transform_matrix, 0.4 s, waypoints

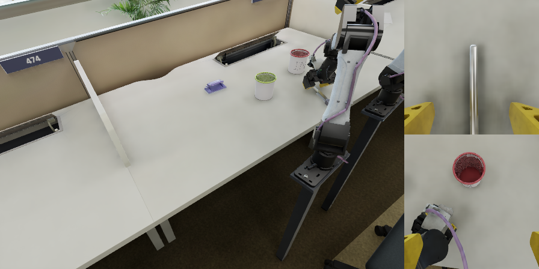R 283 -271 315, 47 1 -88, 2 -100 0, 93. L 261 -157 19, 35 -20 -91, -50 -86 0, 61. Camera -149 774 612, 60 -41 -69, -63 -77 -9
right matrix: 0.883 0.019 0.469 0.283 0.015 -1.000 0.012 -0.271 0.469 -0.003 -0.883 0.315; gripper: 0.093
left matrix: 0.789 -0.503 0.353 0.261 -0.460 -0.864 -0.203 -0.157 0.408 -0.003 -0.913 0.019; gripper: 0.061

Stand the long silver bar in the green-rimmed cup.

right matrix: 0.883 0.019 0.470 0.283 0.015 -1.000 0.012 -0.271 0.470 -0.003 -0.883 0.315; gripper: 0.094
left matrix: 0.786 -0.508 0.353 0.261 -0.466 -0.861 -0.202 -0.157 0.407 -0.006 -0.913 0.019; gripper: 0.056
